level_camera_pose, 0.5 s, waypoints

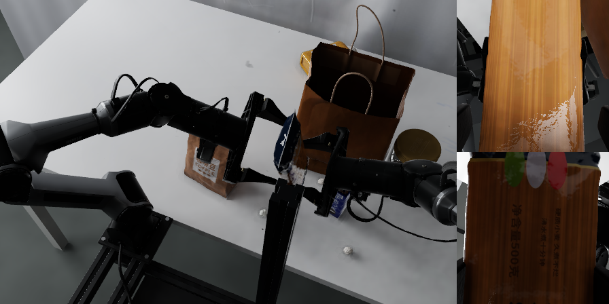R 125 724 480, -82 38 43, -29 37 -88, 78. L 84 669 474, 89 44 -13, 31 -36 88, 100. Camera 933, 0 82 58, 100 1 0
R531681370418538543471537412078 L521667368589544487531464588100

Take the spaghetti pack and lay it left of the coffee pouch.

R531681370418538543471537412037 L526671368589544488530464588100
